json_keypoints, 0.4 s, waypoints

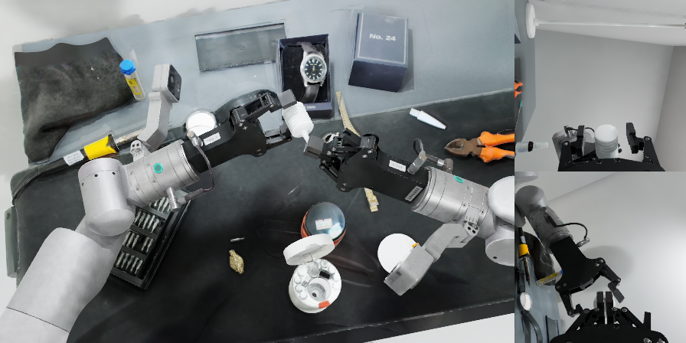R 364 -72 201, 48 86 16, 21 -29 93, 2. L 419 -52 190, 18 -96 23, 15 26 95, 52. Camera 137 41 817, 32 -6 -94, -19 -98 0
{"right": {"points": [306.2, -175.1, 181.7, 362.0, -68.6, 191.0, 366.5, -75.0, 211.5]}, "left": {"points": [397.4, 63.0, 162.3, 423.8, -42.5, 224.5, 413.4, -61.1, 156.1]}}

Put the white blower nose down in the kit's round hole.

{"right": {"points": [306.4, -175.3, 181.9, 362.2, -69.1, 192.4, 366.3, -75.0, 211.1]}, "left": {"points": [398.7, 59.7, 163.1, 421.0, -52.5, 200.9, 418.1, -57.7, 181.8]}}
